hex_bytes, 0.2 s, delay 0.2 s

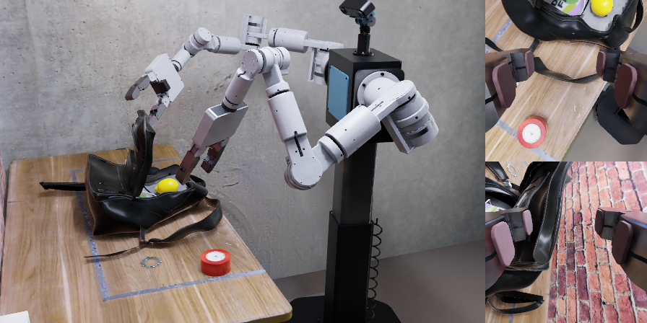R -366 528 1973, -33 33 -88, -44 -88 -17, 101. L -152 654 1684, -41 85 34, 64 0 77, 102. Base. Head 14 42. Camera 887, 0 34 94, 100 0 0

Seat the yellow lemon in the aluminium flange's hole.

80180B7FE80080080000089A88E88385D818717000800800808800800
